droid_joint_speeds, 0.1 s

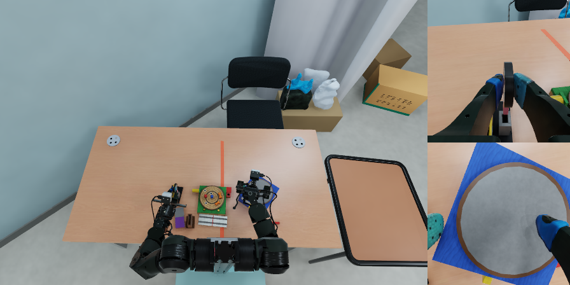R joints 18 11 -21 88 2 -32 -74, 347 -170 132, 47 -23 -85, -24 -96 13, 91. L joints 8 -41 23 75 -40 -2 -25, 332 237 140, 97 -18 -19, -18 -98 1, 7. Camera -84 30 1320, 51 1 -86, 1 -100 0

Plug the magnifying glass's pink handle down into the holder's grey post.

[0.00, 0.00, 0.00, 0.00, 0.00, 0.00, 0.00, 0.00, 0.05, 0.01, -0.01, 0.01, 0.02, 0.03, -0.02, 1.00]
